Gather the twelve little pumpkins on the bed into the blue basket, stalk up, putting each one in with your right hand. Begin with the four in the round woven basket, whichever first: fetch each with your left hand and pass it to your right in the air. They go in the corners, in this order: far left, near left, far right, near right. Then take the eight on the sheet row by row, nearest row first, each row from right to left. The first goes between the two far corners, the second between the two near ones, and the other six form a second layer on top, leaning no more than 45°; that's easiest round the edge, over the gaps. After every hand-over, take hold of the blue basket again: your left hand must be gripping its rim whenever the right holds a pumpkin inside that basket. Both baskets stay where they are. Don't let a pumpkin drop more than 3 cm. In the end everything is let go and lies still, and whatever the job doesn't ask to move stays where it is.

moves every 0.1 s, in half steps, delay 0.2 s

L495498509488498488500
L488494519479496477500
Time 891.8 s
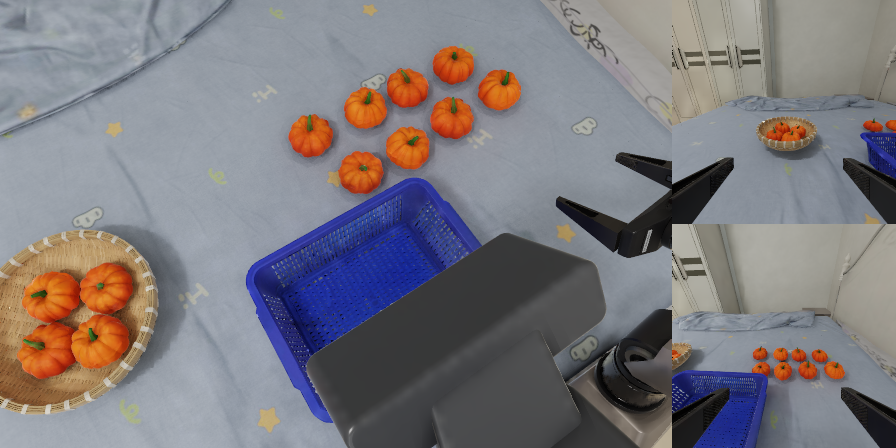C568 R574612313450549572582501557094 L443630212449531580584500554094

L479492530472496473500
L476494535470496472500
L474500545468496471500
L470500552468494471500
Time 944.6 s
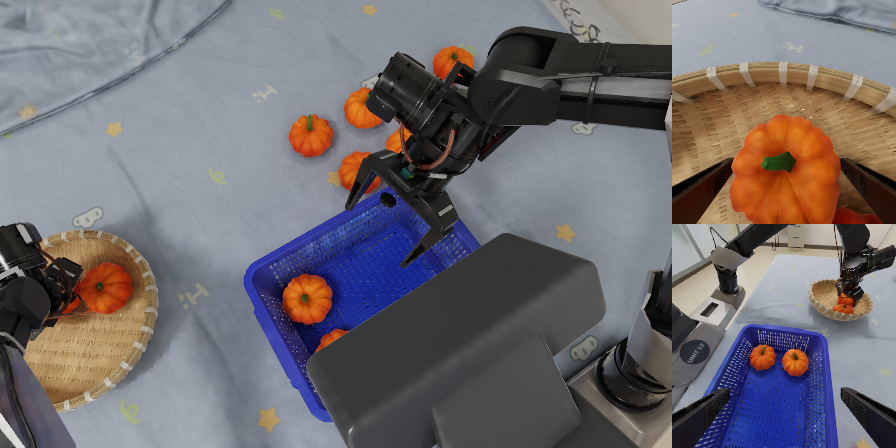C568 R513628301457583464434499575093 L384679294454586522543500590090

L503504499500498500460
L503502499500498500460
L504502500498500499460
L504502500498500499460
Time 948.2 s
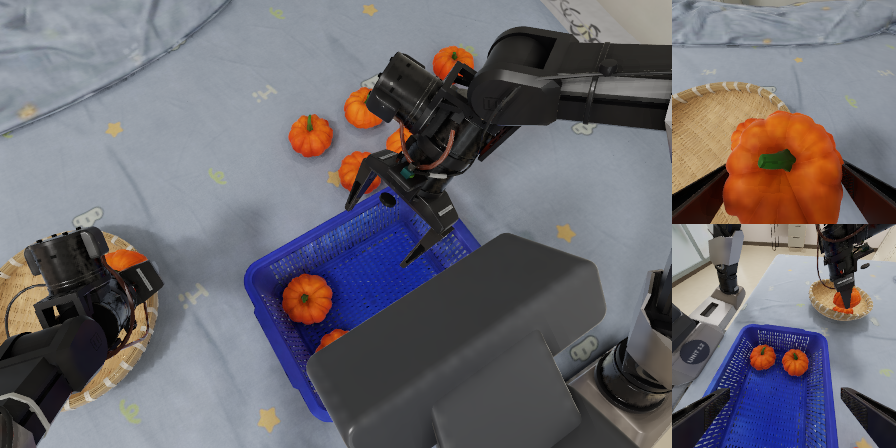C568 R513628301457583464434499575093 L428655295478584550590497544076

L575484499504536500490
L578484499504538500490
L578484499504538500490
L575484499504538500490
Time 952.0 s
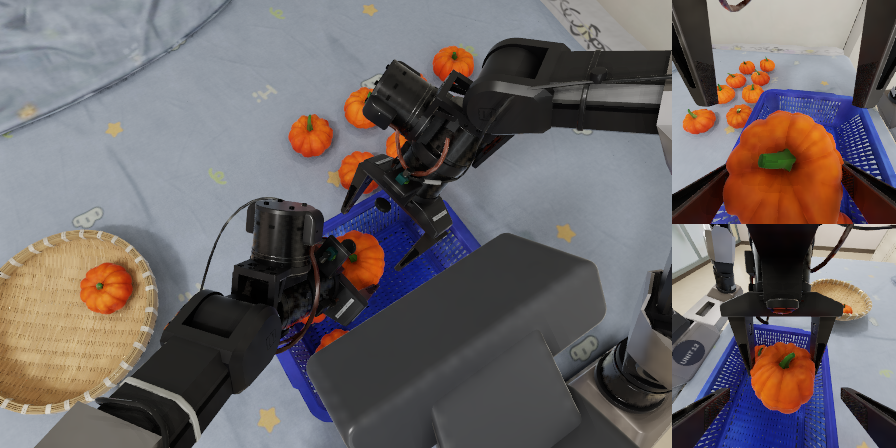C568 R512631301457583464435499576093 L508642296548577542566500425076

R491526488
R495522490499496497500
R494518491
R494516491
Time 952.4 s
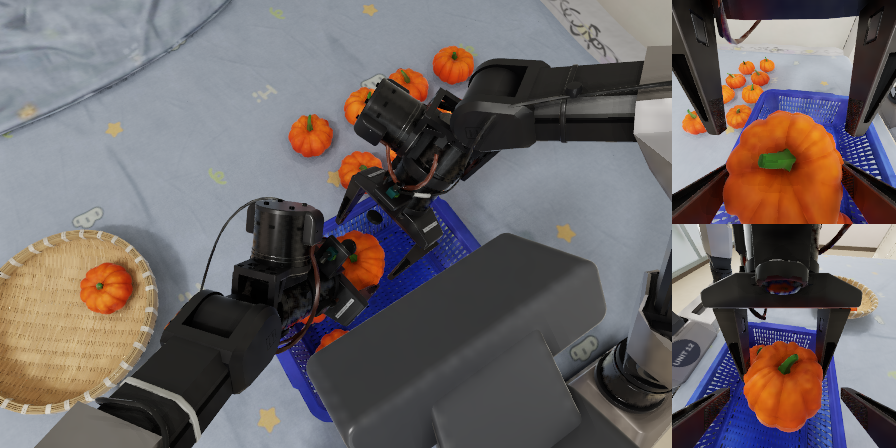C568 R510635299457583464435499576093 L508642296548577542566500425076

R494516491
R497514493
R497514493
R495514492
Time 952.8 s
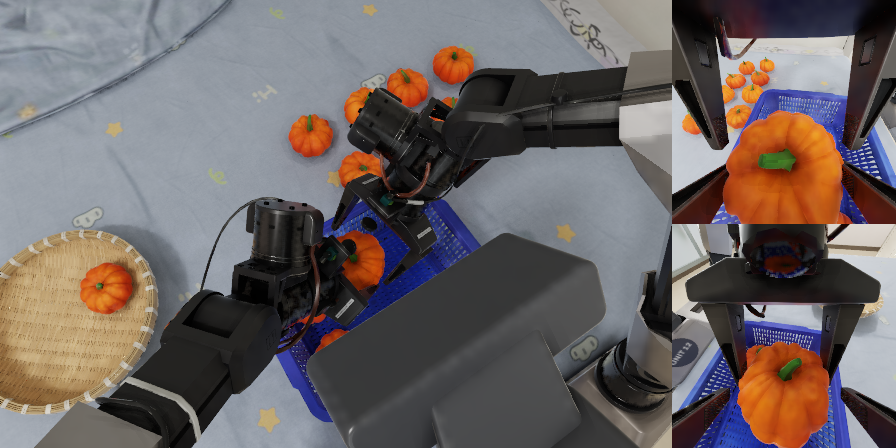C568 R509638298457583464434499575093 L508642296548577542566500425076

R497510493
R500506496
R499504497498500499460
R499504497498500499460
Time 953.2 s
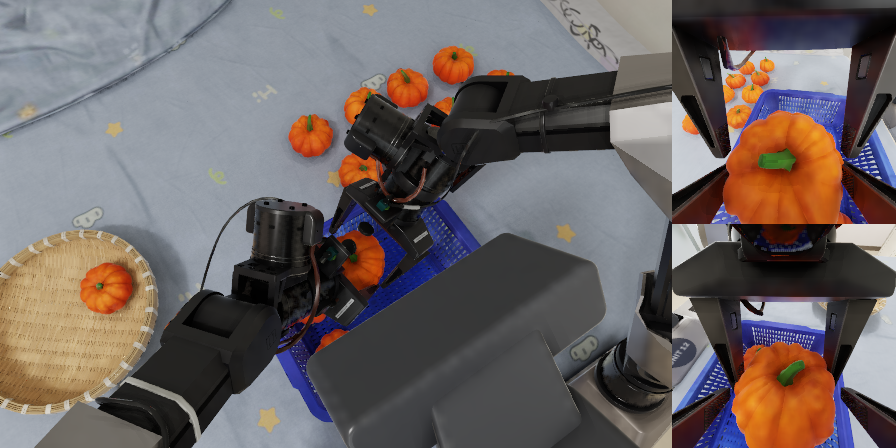C568 R508639297458583463434499575093 L508642296548577542566500425076

R501504498500500500460
R500502500500500500460
R500502500500500500460
R500502500500500500460
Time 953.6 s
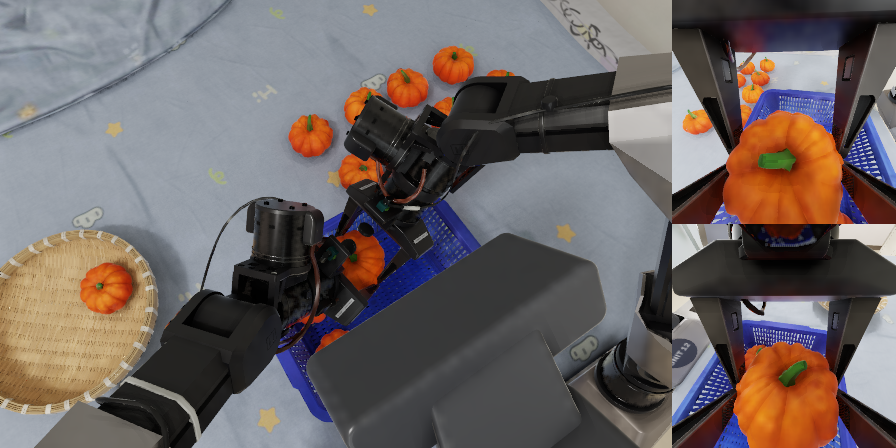C568 R508639297458583463434500575073 L508642296548577542566500425076

hold
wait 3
R498502499500500500523
R498502499500500500523
R500502500500500500518
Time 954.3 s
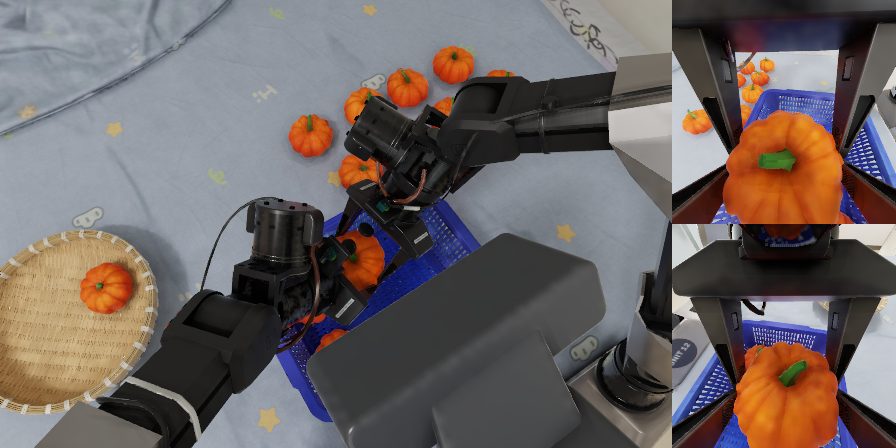C568 R508639297458583463434500575074 L508642296548577542566500425076

hold
hold
hold
hold
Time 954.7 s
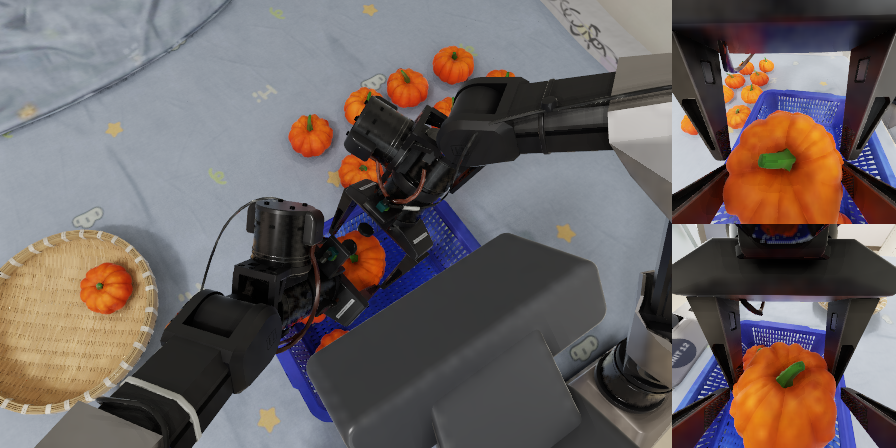C568 R508640297458583463434499575093 L508642296548577542565500424076

R507488504
R511476509
R515462514
R518454520
R520450521
R520448521
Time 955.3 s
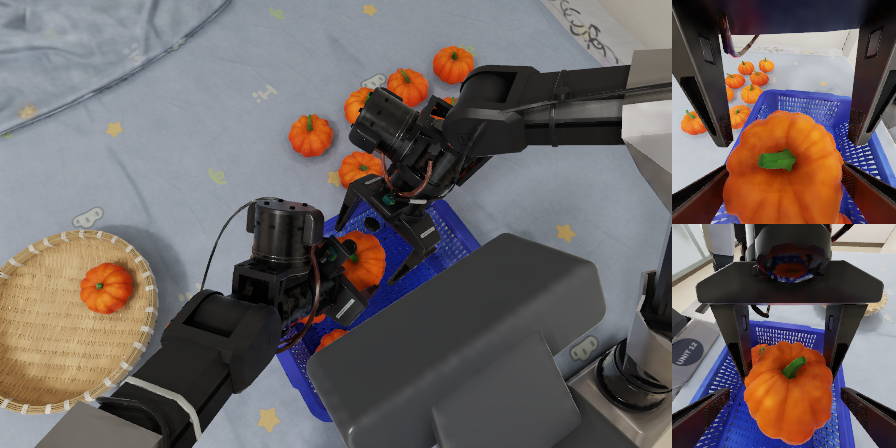C568 R511635298459583462433501575093 L508642296548577542565500424076

R512466515
R502484508
R501496503
hold
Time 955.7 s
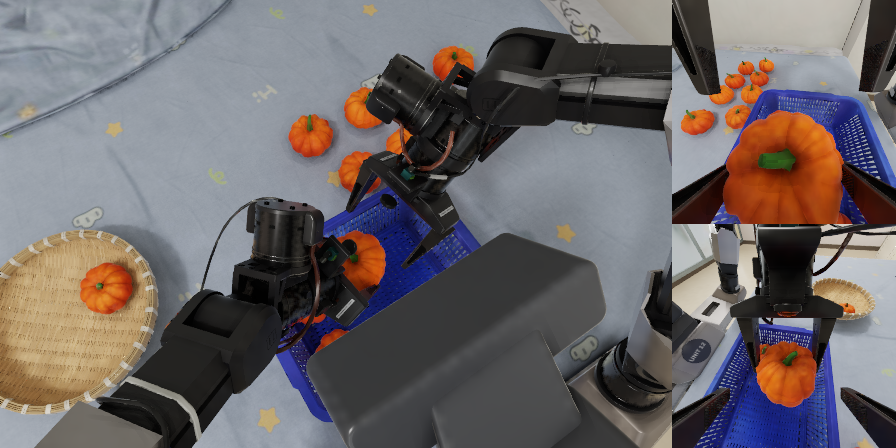C568 R514629301458583463434500575093 L508642296548577542565500424076

hold
R491516495
R484532488
R488528485
R491526485
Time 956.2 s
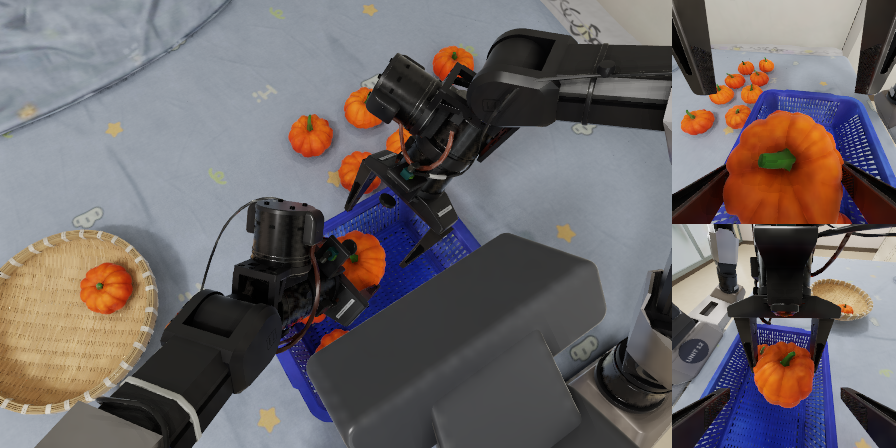C568 R513630301457583464434499575093 L508642296548577542565500424076

R488524488
R488524488
R493520489
R494516491
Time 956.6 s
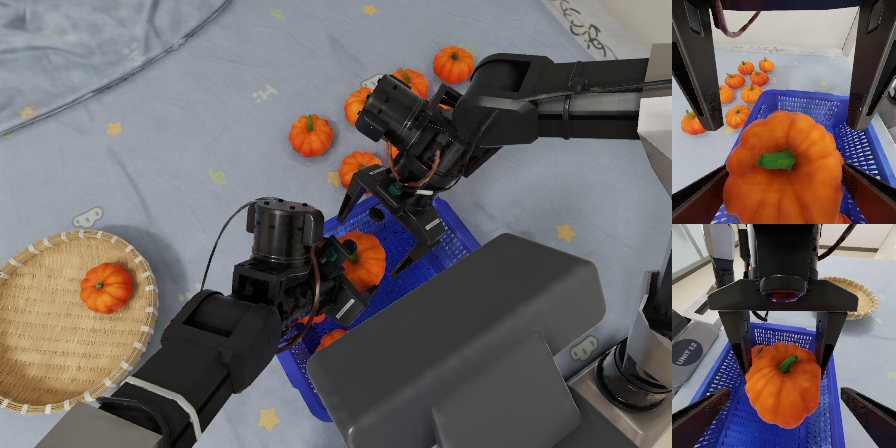C568 R510634299457583463434499575093 L508642296548577542565500424076

R494514491
R494516491
R495512492
R497512493
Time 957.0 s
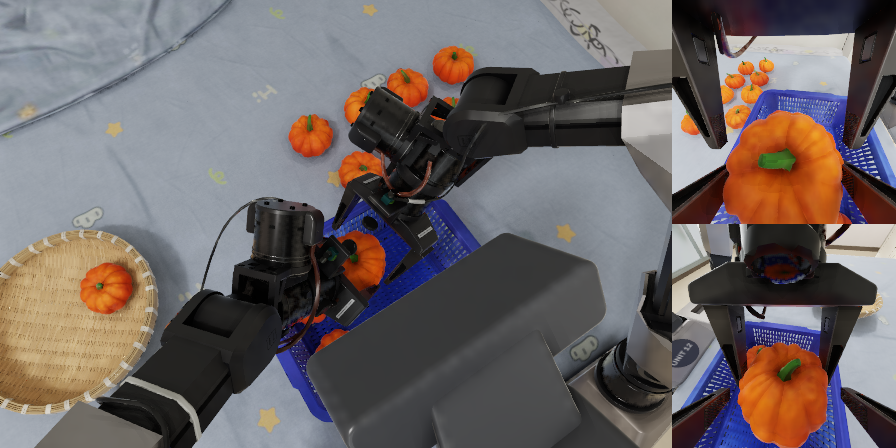C568 R509637298457583463434499575093 L508642296548577542565500424076

R494512494
R497508493
R499504494
R499502497500502500460
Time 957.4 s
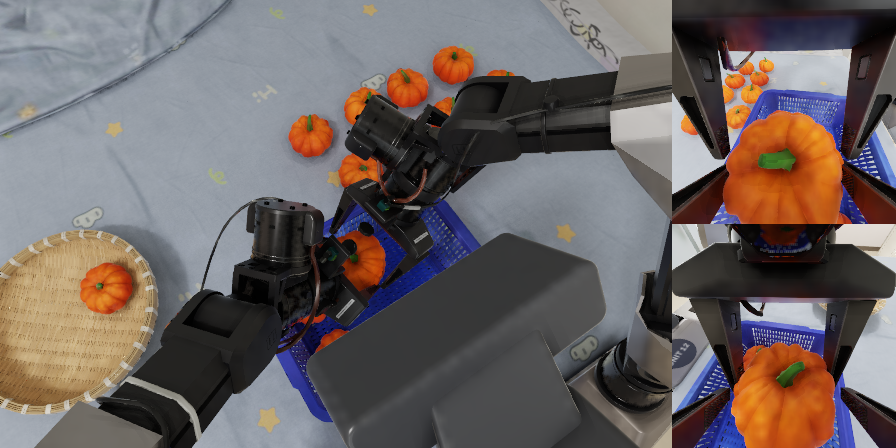C568 R508639297457583463434499575093 L508642296548577542565500424076

R500500500500502500460
R501500498500500500460
R500500500502500501460
R500500500500500500460
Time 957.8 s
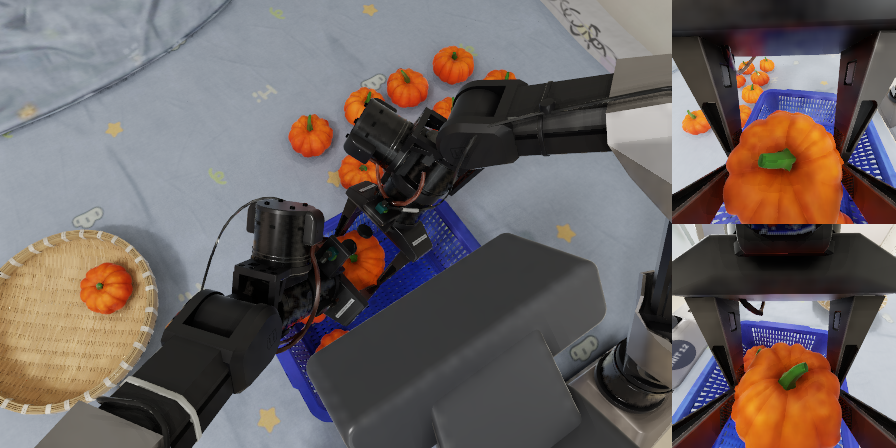C568 R508640297457583463435500576075 L508642296548577542566501424076

R500500500501500498460
hold
hold
hold
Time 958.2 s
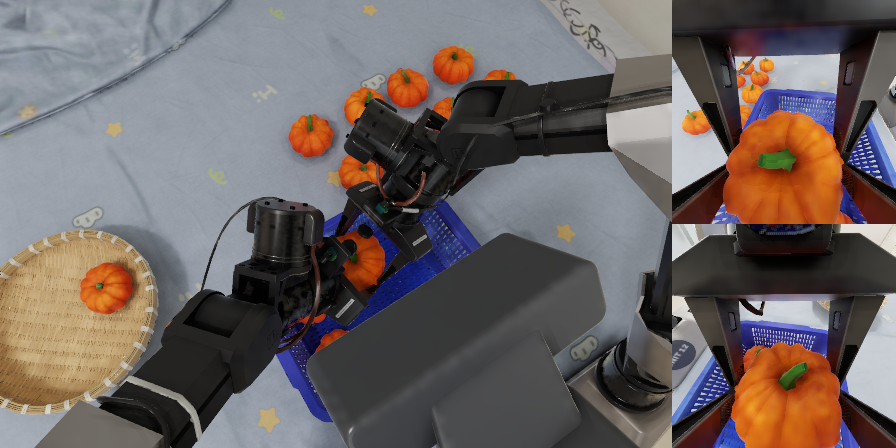C568 R508640297457583463435500576074 L508642296548577542565501424076

hold
L500502500498500499517
L500500500500500500517
L500500500500500500514
hold
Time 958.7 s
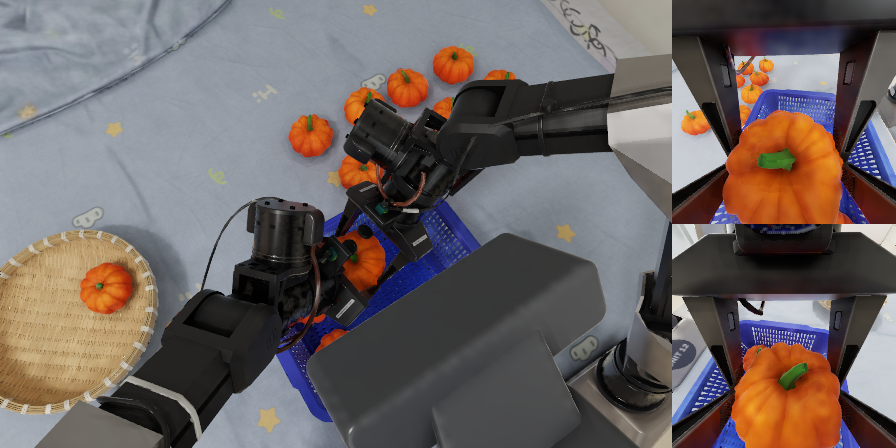C568 R508640297458583464435500576074 L508642296548577542565500424084

hold
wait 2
L486482492
L477466481
L466470472496486495500
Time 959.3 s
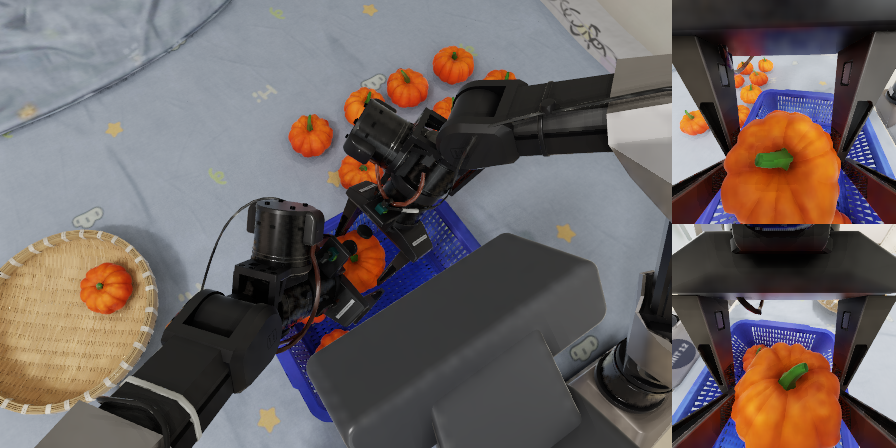C568 R508640297458583464435500576074 L508642295549577541565500424091

L458480469492474490500
R509500505501516503490 L459502468487468487494
R514500511501532506490 L464512471486466484494
R523498512502538508490 L468518471485466486491
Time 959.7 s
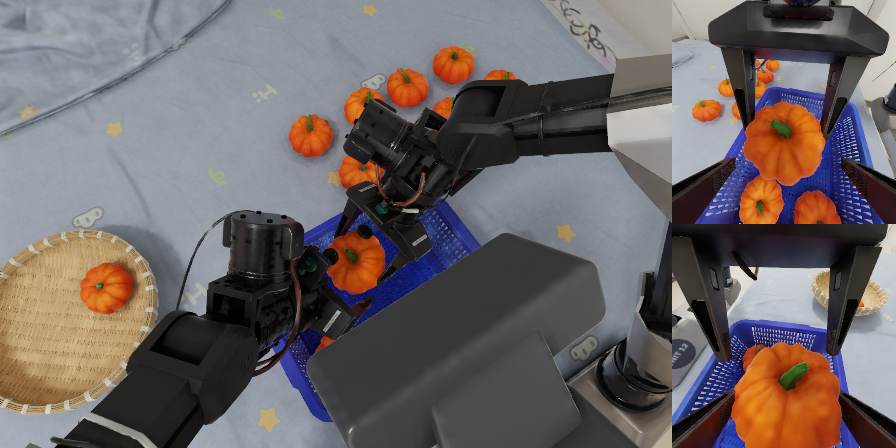C568 R508640297457583465436500577074 L503638290547577543573493432091

R525494513502540508490 L470520472485468486494
R525496513503540507490 L471518475487468487492
R523498512503538507490 L471520475485466486494
R523498509502538508490 L474520477485466486492
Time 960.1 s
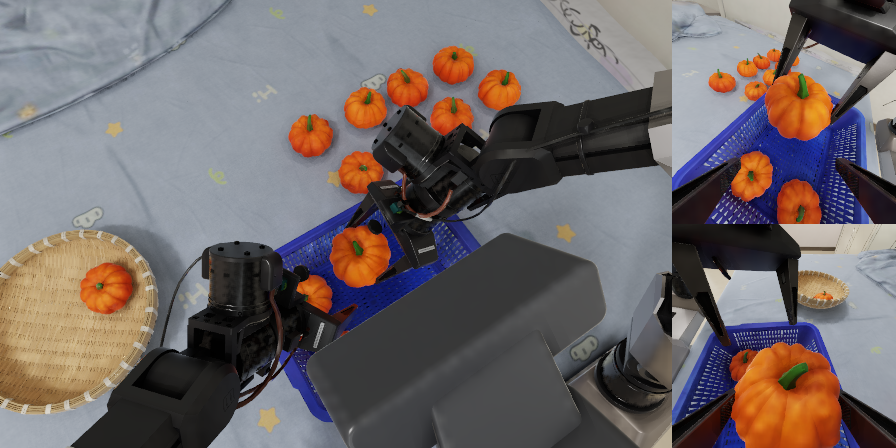C568 R510641299446581478459497591074 L497642285545577546585478453080

R521498508502538508490 L474522477484466488495
R519496507503536507490 L474522477484466488493
R519498507503536507490 L474522477485466486495
R517498506502538508490 L473522479485466486492
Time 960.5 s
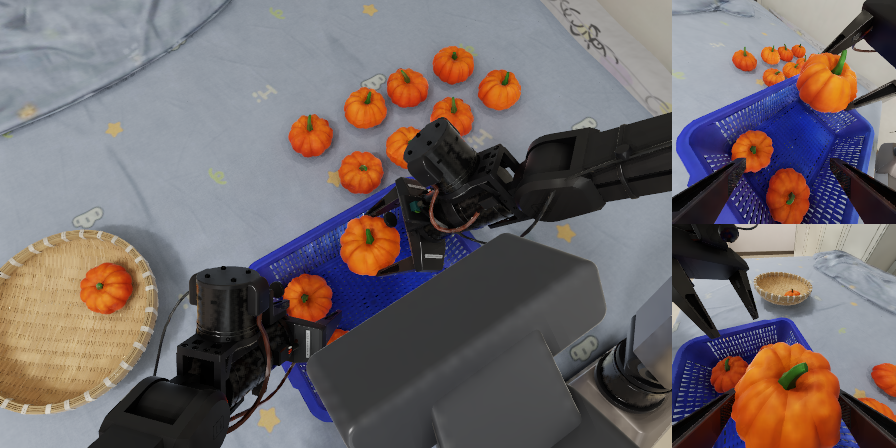C568 R514641303438579497488494599074 L493646281542577547591464478071

R519500507500538507490 L473524479485466486494
R517500506501536506490 L473526479484466488492
R517500506501536506490 L472526476484466488494
R517500506500536507490 L474528477485466486492
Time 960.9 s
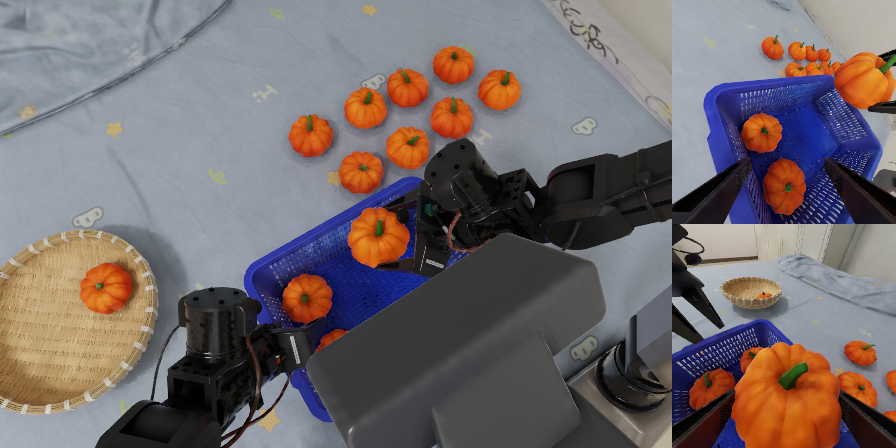C568 R517641305437576516517493598074 L489650277539578549588453505062

R517502506502536508490 L472530476485466486494
R517502506503536507490 L472538476486468489500
R517504506501536506490 L473544479486468489500
R517502506501538506490 L488546493490482494500
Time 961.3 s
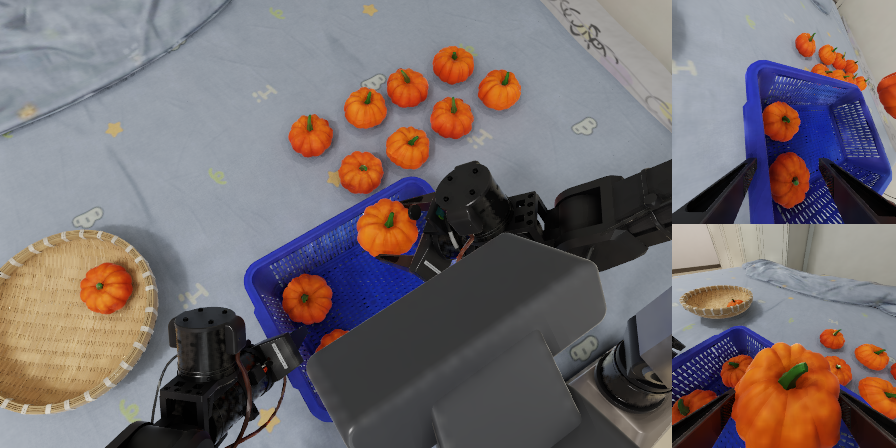C568 R520641308440572534544494590074 L484656273535580549579447531053

R516504505500534504490 L501544506496496500500
R509506501499518502490 L506532506
R511506505501522503490 L503526502
R515504509501534506490 L504522505
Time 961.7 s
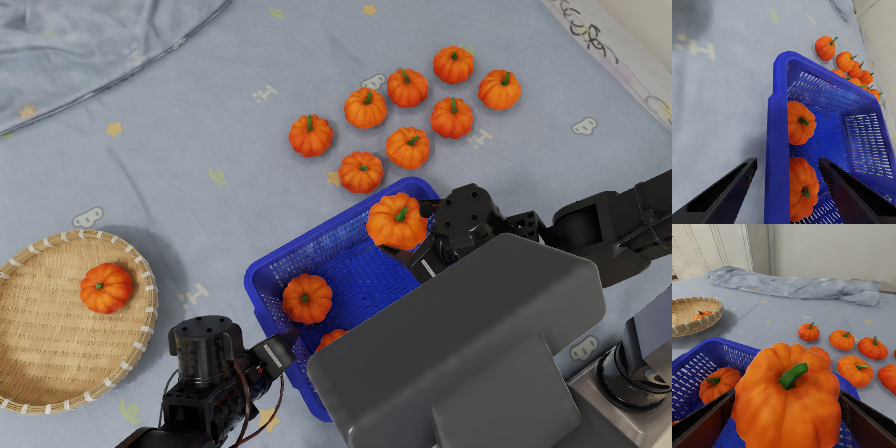C568 R523640310447570549565496576074 L482662273532580550573445541053

R516506508500536504490 L502514504498500499460
R516506508501532503490 L503510499497500501460
R510504504502520501490 L500504500499498502461
R508504502502518501490 L500502500500500500480
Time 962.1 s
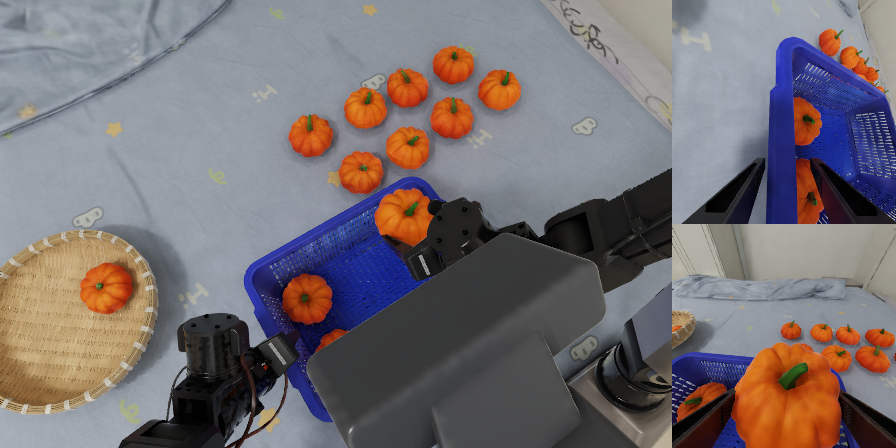C568 R526641312458567561581499558074 L483665274533581549573446541029

R510504506501522503490 L498502499498500499483
R512502507501522503490 L500500500500498500483
R509502505500514500490 L500500500500498500483
hold
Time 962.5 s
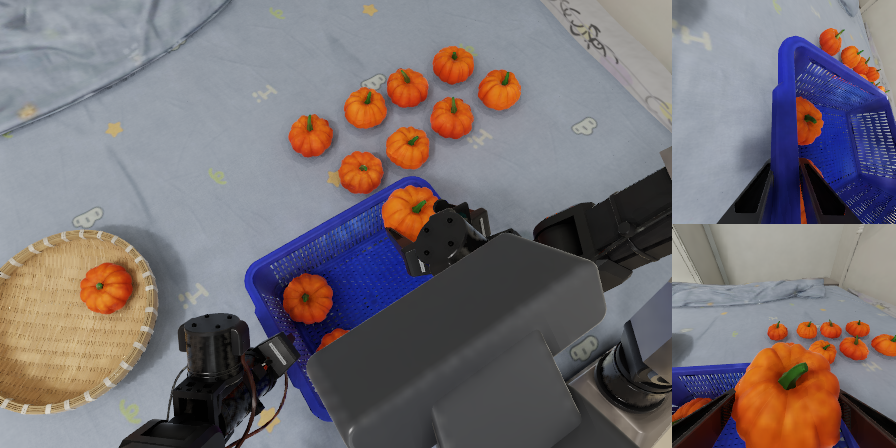C568 R529641313466566567590501544074 L483665274532581549573446542017

hold
L499498502
L499494502
L500496500
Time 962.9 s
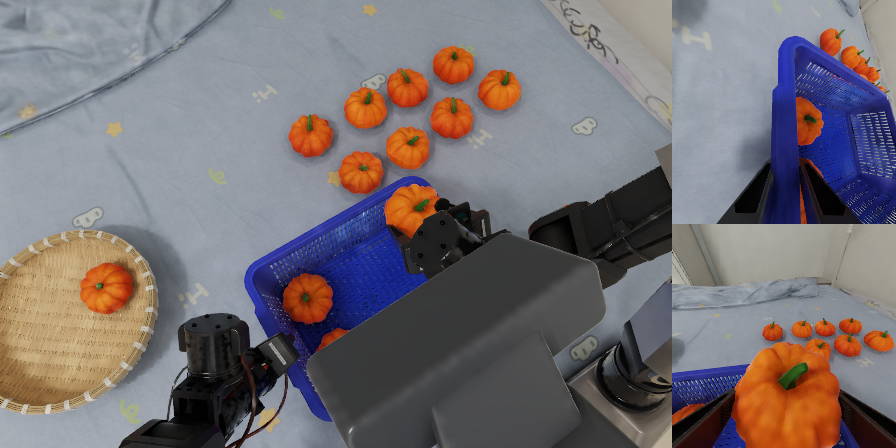C568 R529641314469566568591500541074 L483665274532581549573446542017

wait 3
R499522502500508500490
R500544504500516500490
R501564503499520497490
R504574500500524496490
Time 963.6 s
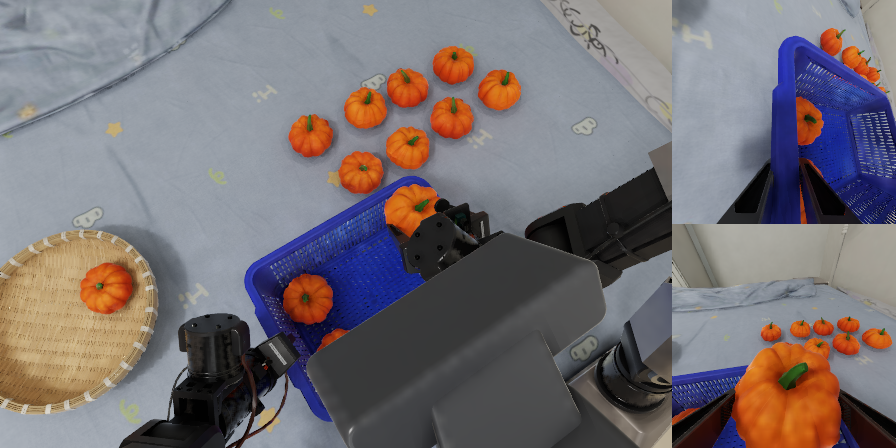C568 R529643314471566570593502537074 L483665273532581549572446542017

R504576500499524494490
R502576501500522493490
R501574503500516493490
R500574500499510494490
